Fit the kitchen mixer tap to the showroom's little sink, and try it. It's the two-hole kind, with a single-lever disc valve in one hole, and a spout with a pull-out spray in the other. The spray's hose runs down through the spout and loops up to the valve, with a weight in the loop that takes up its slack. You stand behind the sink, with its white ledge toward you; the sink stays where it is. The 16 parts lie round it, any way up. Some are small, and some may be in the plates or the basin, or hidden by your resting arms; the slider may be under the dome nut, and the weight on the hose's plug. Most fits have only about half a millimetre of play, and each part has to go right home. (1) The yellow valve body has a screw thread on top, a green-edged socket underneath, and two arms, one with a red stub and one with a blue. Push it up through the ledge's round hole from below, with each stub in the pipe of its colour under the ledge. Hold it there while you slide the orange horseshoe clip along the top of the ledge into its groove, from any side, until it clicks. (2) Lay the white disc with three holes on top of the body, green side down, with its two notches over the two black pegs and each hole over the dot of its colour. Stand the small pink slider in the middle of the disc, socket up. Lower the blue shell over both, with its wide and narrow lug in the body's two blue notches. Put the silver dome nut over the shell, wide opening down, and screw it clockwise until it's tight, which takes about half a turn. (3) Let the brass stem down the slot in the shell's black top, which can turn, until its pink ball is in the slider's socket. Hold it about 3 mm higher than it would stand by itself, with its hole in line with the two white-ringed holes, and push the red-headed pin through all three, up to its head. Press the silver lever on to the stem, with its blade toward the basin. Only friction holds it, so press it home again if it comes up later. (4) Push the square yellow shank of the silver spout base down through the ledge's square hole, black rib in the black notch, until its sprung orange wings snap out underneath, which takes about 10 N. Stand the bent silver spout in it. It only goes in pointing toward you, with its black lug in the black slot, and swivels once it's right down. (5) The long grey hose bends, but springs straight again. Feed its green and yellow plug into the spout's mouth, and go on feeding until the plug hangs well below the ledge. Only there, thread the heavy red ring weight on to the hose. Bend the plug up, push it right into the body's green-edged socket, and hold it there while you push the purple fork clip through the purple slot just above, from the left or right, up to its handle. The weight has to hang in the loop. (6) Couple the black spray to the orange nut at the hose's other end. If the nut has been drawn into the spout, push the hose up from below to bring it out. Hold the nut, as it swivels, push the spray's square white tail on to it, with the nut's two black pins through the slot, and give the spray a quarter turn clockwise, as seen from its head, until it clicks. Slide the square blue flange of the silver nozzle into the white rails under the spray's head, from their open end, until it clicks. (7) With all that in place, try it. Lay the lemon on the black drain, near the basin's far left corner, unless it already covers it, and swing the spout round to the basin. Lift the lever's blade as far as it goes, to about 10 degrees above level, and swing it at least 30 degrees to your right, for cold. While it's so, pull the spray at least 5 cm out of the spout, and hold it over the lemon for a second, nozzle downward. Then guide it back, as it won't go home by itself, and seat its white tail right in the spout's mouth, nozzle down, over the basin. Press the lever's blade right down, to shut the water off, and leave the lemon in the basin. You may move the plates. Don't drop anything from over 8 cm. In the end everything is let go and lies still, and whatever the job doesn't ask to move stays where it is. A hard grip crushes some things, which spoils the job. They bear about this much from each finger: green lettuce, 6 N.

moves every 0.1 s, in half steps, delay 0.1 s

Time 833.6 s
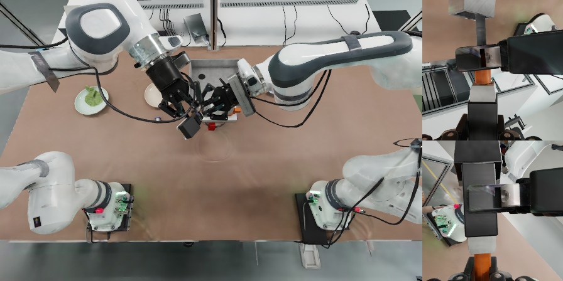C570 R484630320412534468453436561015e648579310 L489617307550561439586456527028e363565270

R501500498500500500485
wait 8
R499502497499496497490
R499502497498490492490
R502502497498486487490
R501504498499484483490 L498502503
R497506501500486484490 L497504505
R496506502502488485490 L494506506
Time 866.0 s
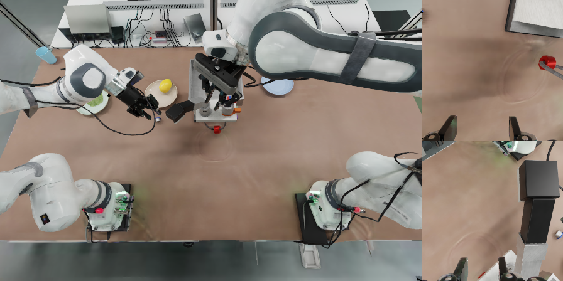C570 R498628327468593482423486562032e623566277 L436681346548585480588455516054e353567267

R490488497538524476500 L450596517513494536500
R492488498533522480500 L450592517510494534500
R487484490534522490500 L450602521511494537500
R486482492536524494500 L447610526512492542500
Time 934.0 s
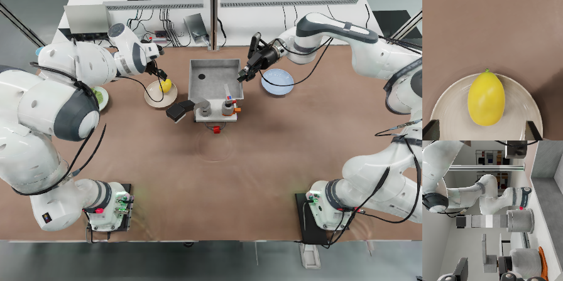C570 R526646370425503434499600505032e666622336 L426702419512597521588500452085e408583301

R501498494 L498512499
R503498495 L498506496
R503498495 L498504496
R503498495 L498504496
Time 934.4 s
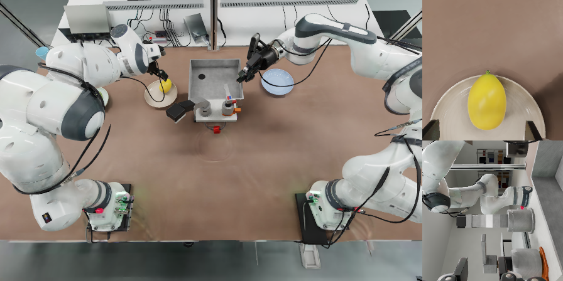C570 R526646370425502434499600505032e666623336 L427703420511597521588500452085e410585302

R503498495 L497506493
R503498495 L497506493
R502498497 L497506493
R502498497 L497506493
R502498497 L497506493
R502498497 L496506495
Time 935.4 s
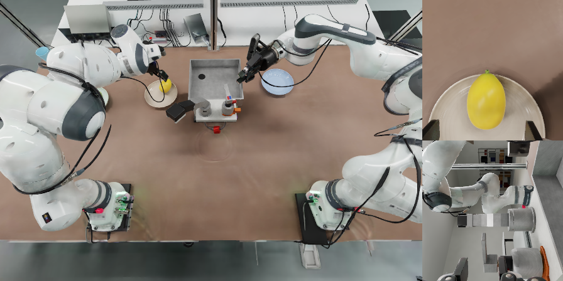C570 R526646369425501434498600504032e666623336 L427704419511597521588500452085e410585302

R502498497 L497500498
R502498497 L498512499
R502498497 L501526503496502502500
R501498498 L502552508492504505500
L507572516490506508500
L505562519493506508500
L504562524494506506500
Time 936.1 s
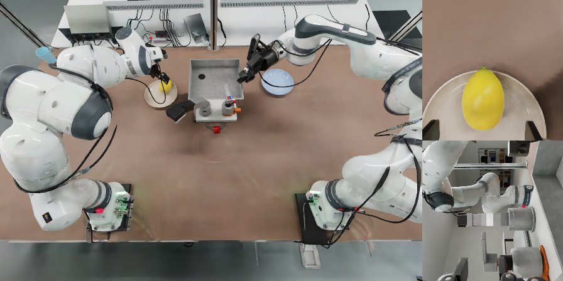C570 R526646369425501434498600503032e666623336 L427710419509598517588500452085e413588304

L504556524492506505500
L504550521493506503500
L502538520495506501500
L501532517495506501500
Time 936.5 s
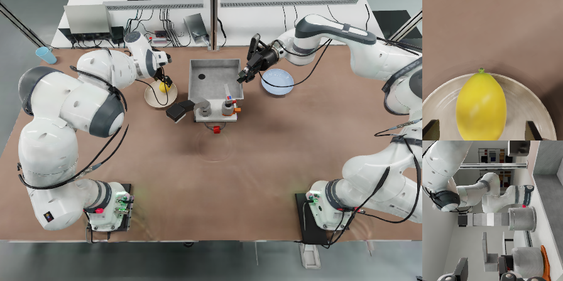C570 R526646369425501434498600503032e666623336 L428719421506599513587501450085e416595309

L502528515495506501500
L502524513497506501500
L502522513
L500522512497504501500
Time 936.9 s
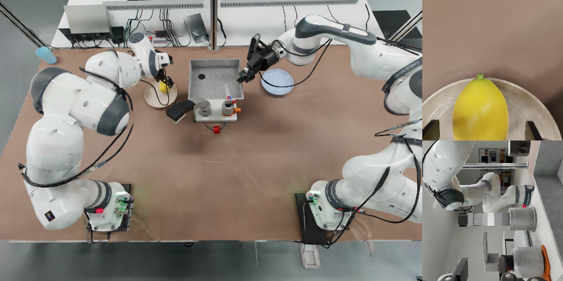C570 R526646369425501434498600503032e667624336 L429723422505599511586501449085e418599312

L501520510
L498516511
L498514511497504501500
L498512508
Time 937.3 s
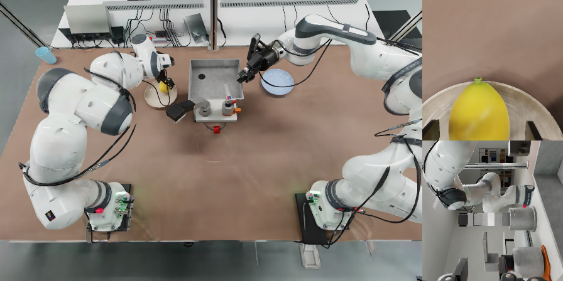C570 R526646369425501434498600503032e667624336 L429726423505599510586501449085e418602313

L498508508
L497504505
L497502505
L497500505
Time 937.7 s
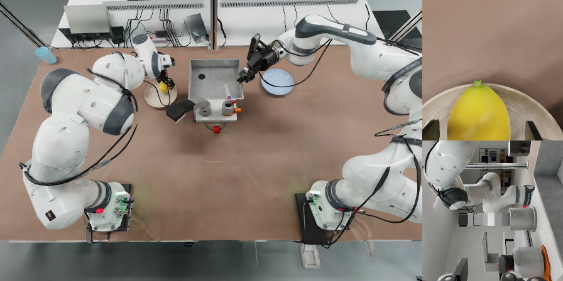C570 R526646369425501434498600503032e667624336 L429727423504600509586501448085e419603314

L495500504
L495500504
L495502504
L496502502
L496502502
L496502502
L495502504
L495502504
L495500504
L496500502
hold
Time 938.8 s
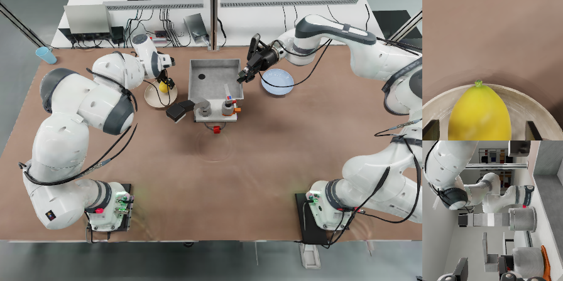C570 R526646369425501434498600503032e667624336 L429727423505600509586501449085e419603314

hold
hold
hold
hold
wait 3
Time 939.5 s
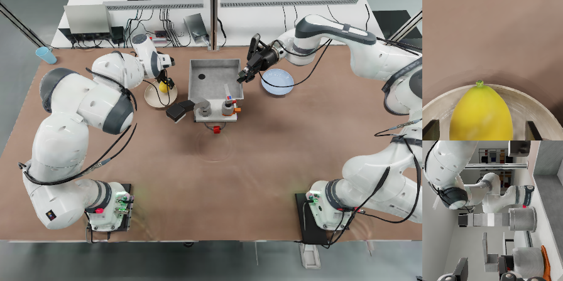C570 R526646369425501434498600503032e667624336 L429727424505600509585500448085e418603315

hold
hold
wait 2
L500500500500500500460
L500500500500500500460
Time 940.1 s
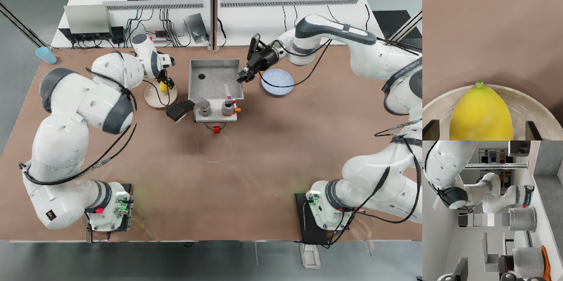C570 R526646369425501434498600503032e667624336 L429727424505600509585500448085e418603315

L500500500500500500460
L500500500500500500460
L498500499500500500460
L498500499500500500460
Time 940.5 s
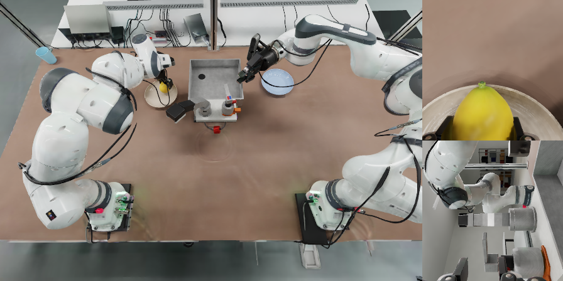C570 R526646369425501434498600503032e667624336 L429727424505599509585500448059e418603315

L498500499500500500460
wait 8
L497480501
L497460501499502502490
L496418502499506502490
L493378503496508502490
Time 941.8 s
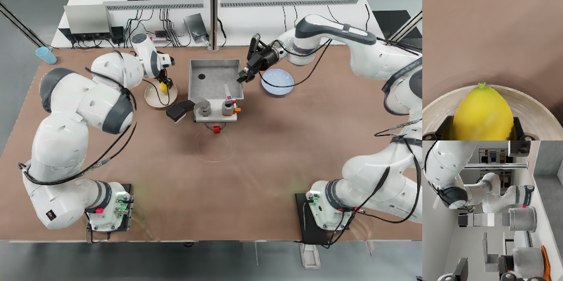C570 R526646369425501434498600503032e667624336 L429727424505600509585500447059e418603315

L493348500496508502490
L493336496496508502490
L495338492498508503490
L497346489498506503490
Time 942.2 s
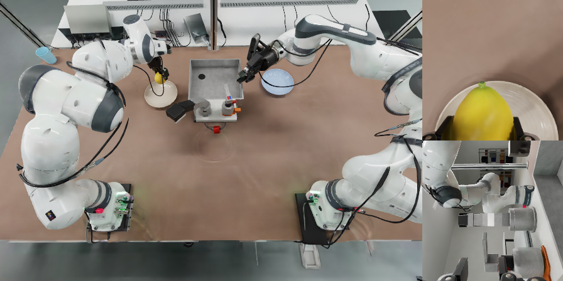C570 R526646369425501434498600503032e667624336 L427706426505600507581500442059e414595312

L499352490498506503490
L498354492498506503490
L506354490497506505490e469462474
L517356487497508505490
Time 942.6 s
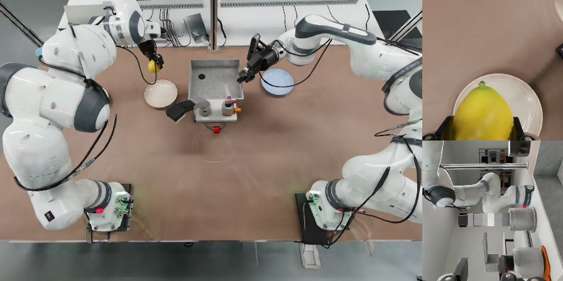C570 R526646369425501434498600503032e667624336 L426684426504600505578500437059e409588307

L545364476494510506490
L567376470494512506490
L588394462496514507490
L605406458496514507490
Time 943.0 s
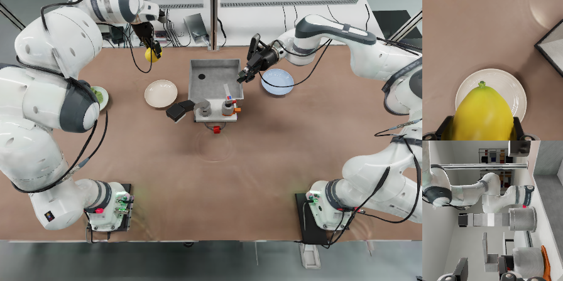C570 R526646369425501434498600503032e667624336 L432664423504600502572499431059e406584305

L608434460498510508490
L604456462499506506490
L592476471500502507490
L587492475500498507490
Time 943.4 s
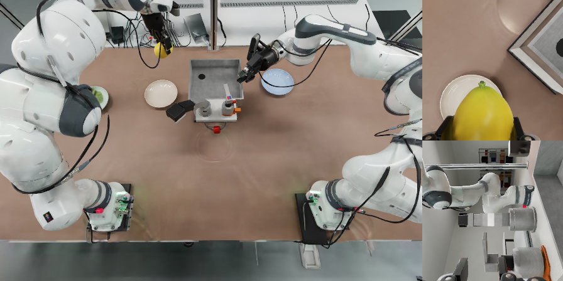C570 R526646369425501434498600503032e667624336 L448654416503600499567497425059e408585303

L588502478502496508490
L591506480502496508490
L594506479503496507490
L598506480503496507490
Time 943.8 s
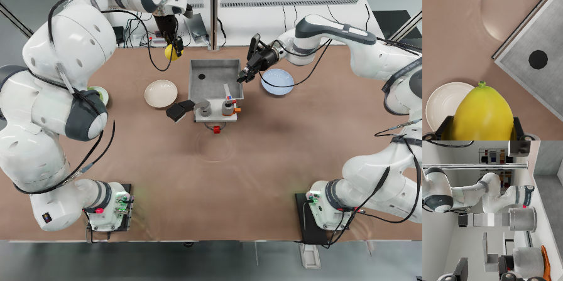C570 R526646369425501434498600503032e667624336 L460653412502600499566497425059e412586303

L597504479502494504490
L599508478502494504490
L600512476502494504490
L600514476
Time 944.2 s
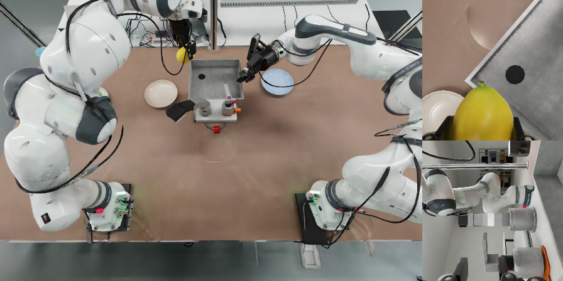C570 R526646369425501434498600503032e667624336 L473654408501600499566499425059e416590303

L586532481
L568544487
L551550493
L539538498
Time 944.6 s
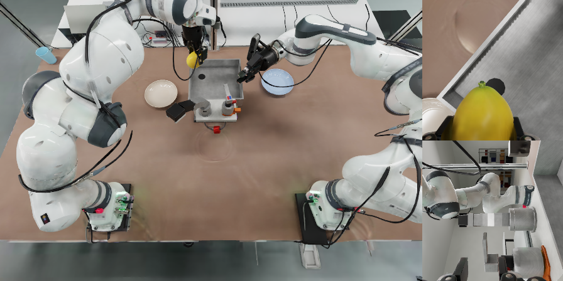C570 R526646369425501434498600503032e667624336 L483658405499600499566500425059e420594303

L531532502502494497490
L527528502502494497490
L525526501503496495490
L523526500503496495490
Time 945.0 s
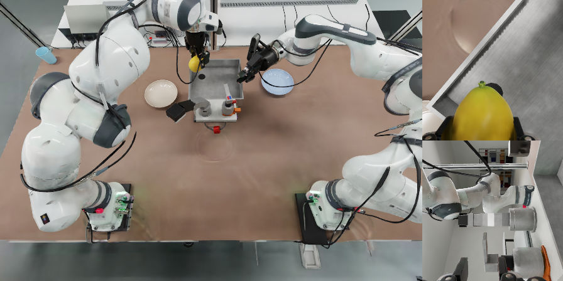C570 R526646369425501434498600503032e667624336 L484663405498600499566500425059e422596304

L523526497503496495490
L521528496502496497490
L520526493502496497490
L520524493502496497490
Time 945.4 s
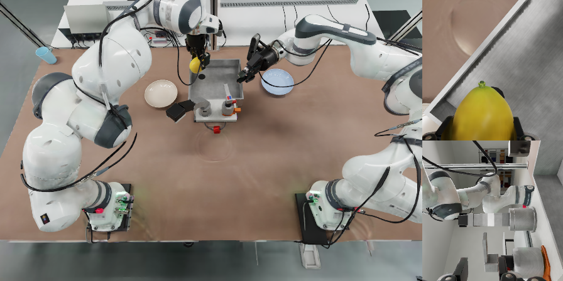C570 R526646369425501434498600503032e667624336 L484665405498600499566501425059e422596304

L520522493502496497490
L520518493502496497490
L520514493502496497490
L520510493501496494490
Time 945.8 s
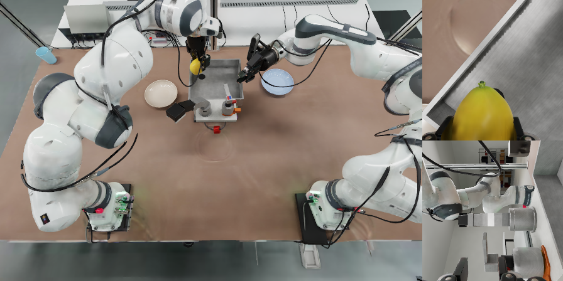C570 R526646369425501434498600503032e667624336 L484668405498600499566501425059e423597304

L519508495501496494490e499494495
L515508495
L512504496
L508502495
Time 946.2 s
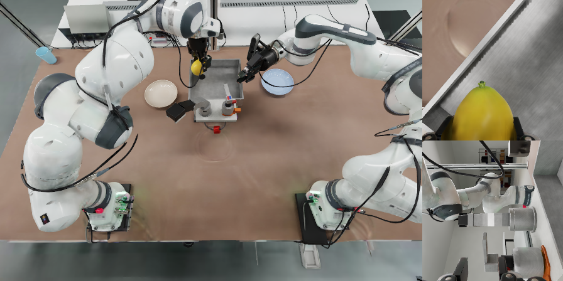C570 R526646369425501434498600503032e667624336 L486669405499600499566500425059e423597304

L505500499
L504500498
L504500498
L504500498
L505500496
L507500497
L505498496
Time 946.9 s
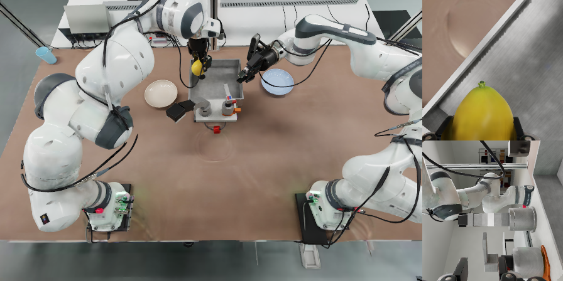C570 R526646369425501434498600503032e667624336 L486669405499600500566500425059e423597304

L503498495
L502498497
L502498497
L502498497
L502496497
L502496497
L503496495
L503498495
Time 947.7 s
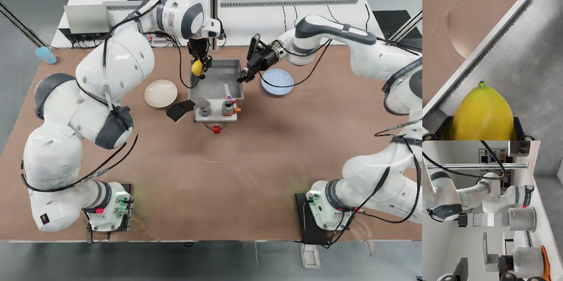C570 R526646369425501434498600503032e667624336 L487669405500600500567500426059e423597304

L503498495
L500496496
L500496496
L500496496
L500502496
L501508494
L501508494
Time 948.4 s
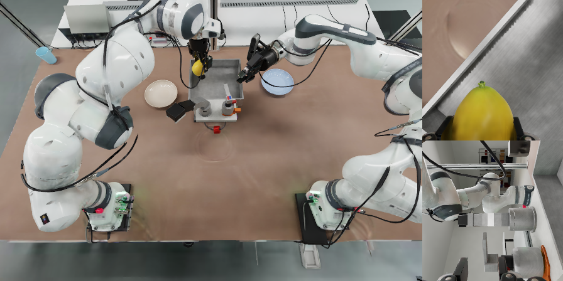C570 R526646369425501434498600503032e667624336 L487670405500600500567500426059e423597304

L500512493
L502514492
L502514492
L502512492
